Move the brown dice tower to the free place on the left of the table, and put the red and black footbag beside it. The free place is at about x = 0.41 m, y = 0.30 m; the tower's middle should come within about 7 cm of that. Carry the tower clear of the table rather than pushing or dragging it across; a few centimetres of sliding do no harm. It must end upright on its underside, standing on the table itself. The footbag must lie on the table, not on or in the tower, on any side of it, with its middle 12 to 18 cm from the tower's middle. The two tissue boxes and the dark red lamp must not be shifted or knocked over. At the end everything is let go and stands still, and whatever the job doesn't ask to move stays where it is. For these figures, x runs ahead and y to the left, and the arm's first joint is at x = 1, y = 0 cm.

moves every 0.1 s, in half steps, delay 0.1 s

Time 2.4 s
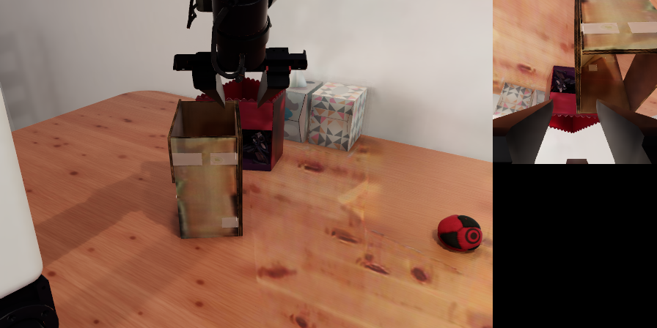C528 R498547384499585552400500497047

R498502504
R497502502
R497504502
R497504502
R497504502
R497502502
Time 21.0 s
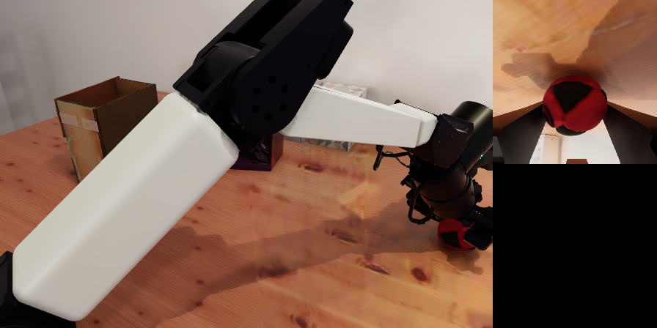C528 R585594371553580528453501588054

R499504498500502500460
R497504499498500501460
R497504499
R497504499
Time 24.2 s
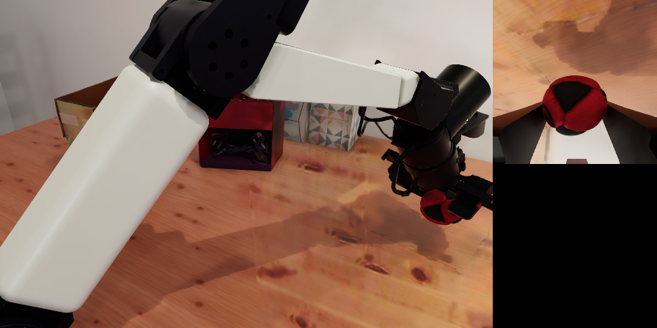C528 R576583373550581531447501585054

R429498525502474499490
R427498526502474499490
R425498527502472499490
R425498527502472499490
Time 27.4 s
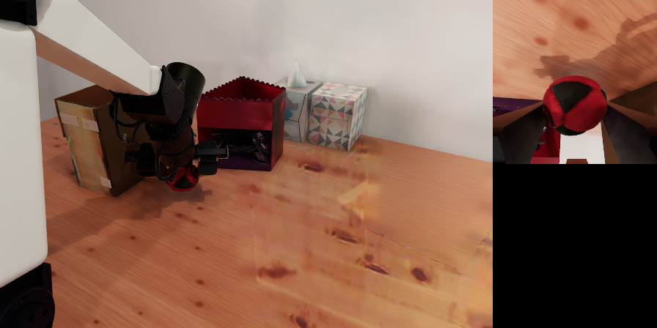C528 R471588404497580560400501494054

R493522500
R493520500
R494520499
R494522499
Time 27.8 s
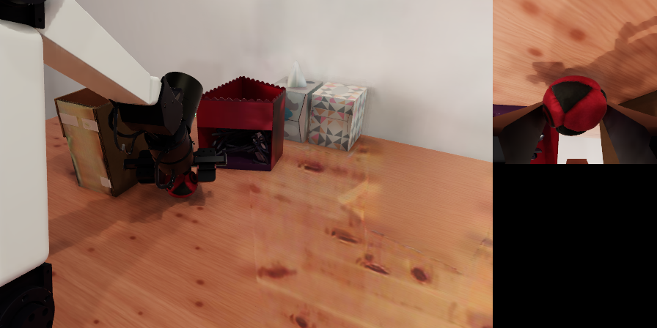C528 R470591404497580560400501494054

R494518499
R496512498
R498506497
R498506497
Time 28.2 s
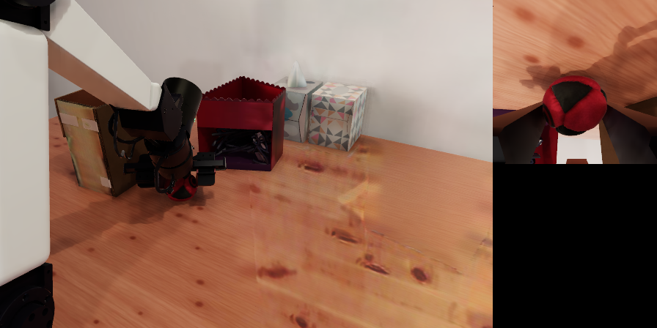C528 R470593404497580560400501494054

R498508497
R498506497
R498504497
R499504498
hold
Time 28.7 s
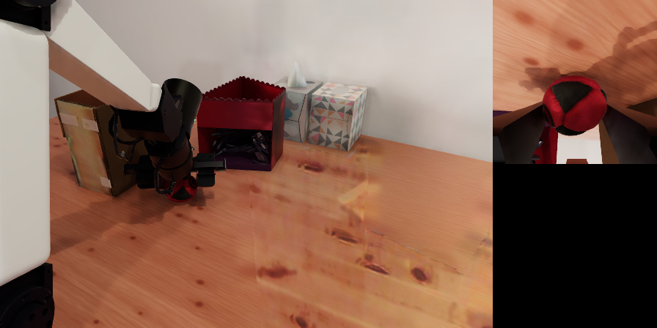C528 R470593404497580560400501494054

hold
R497500499500500500528
R497500499500500500528
R500500500500500500523
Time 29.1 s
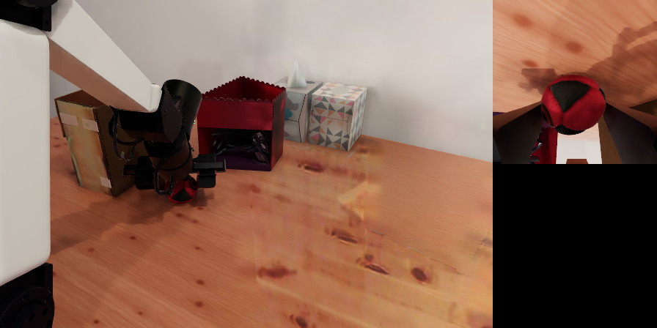C528 R469594404496580560400500494067

R503498501502500499506
hold
hold
hold
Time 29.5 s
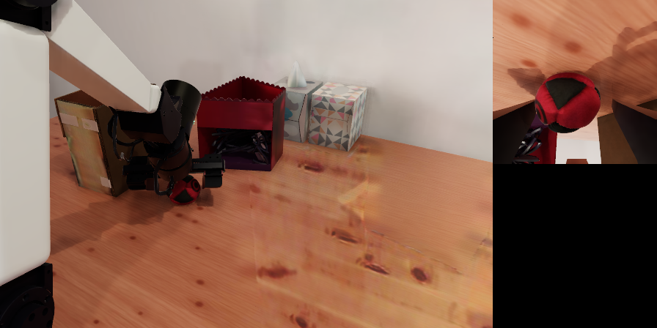C528 R469594404496580560400500494081

R503468475500500500507
R503436449500500500507
R517420440500506500505
R527426441497512502500
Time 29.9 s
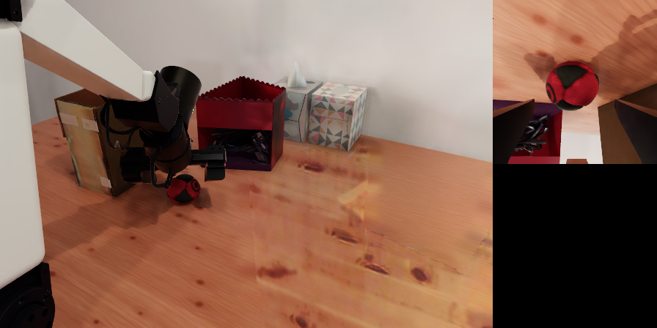C528 R471585399498579561400501496087

R551438450495518503500
R568446458497522502500
R578446463498522501500
R578444466498522501500
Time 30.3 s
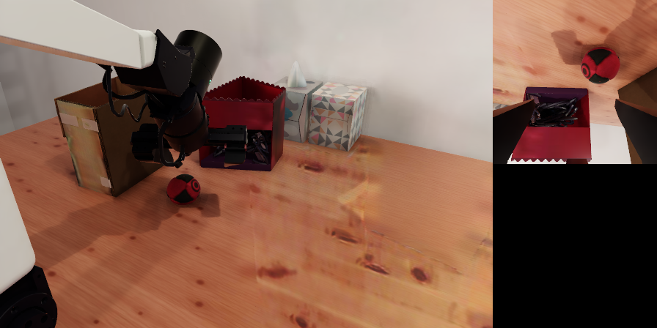C528 R482573390506579560400501509087

R574444468499520503500
R570446469499518503500
R537468480499510503500
R507488493
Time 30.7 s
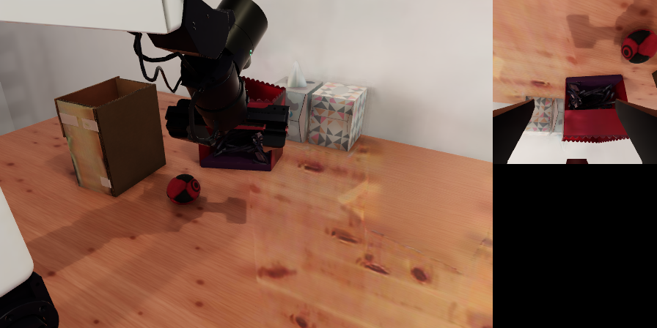C528 R497563384515579559403501524087

R493500500
R494498501
R495498503
R495498503
R497498502
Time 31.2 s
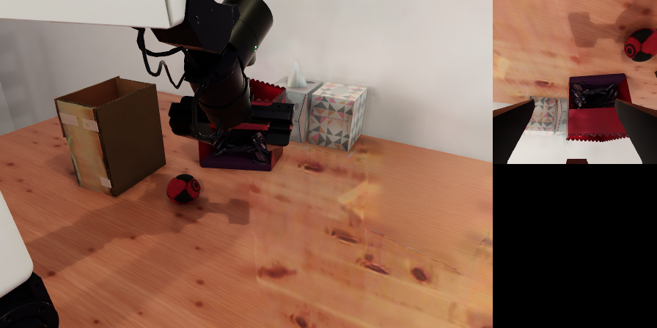C528 R498562383515580558403500525087

hold
hold
hold
hold
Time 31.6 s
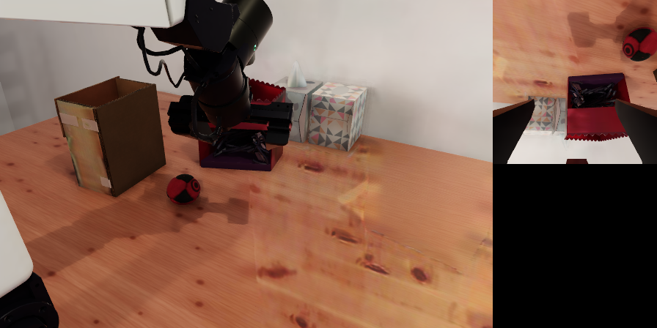C528 R497562383514580559403500524087

hold
hold
hold
hold
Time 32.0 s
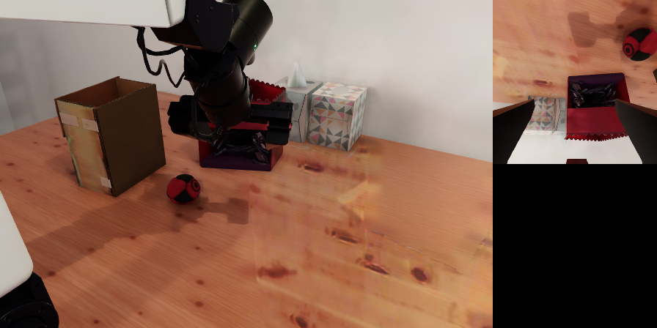C528 R497562384514580559403500524087

hold
hold
hold
hold
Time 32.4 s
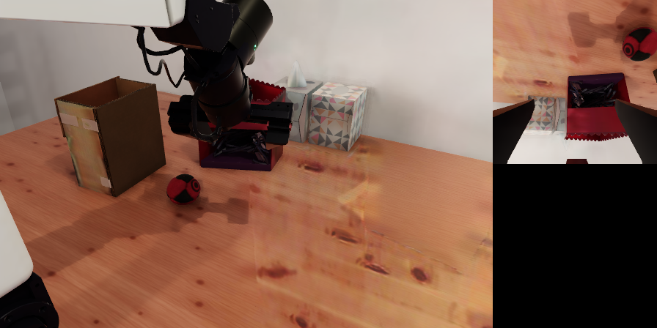C528 R497562384514580559403500524087

hold
hold
hold
hold
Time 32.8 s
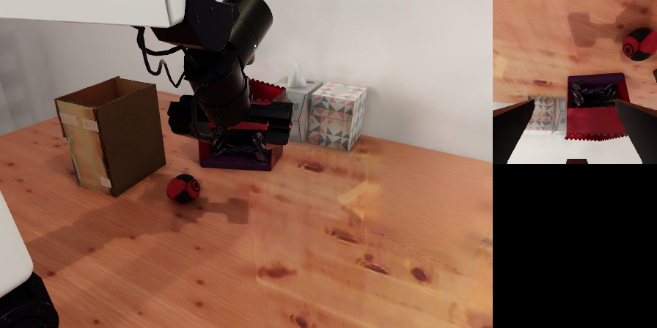C528 R497562384514580559403500524087

done
